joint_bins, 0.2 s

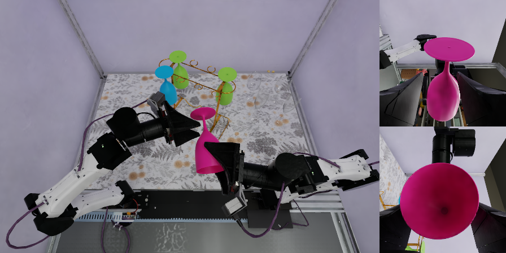R joints 100 45 63 -18 20 -90, 41 -22 433, 18 98 -1, -1 1 100, 78. L joints -49 52 66 -14 21 -91, 123 11 427, 34 -94 -1, 0 -1 100, 55. Camera -169 19 940, 50 1 -86, 1 -100 -1

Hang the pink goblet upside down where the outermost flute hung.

128 128 128 128 128 128 174 121 130 127 132 121 128 155
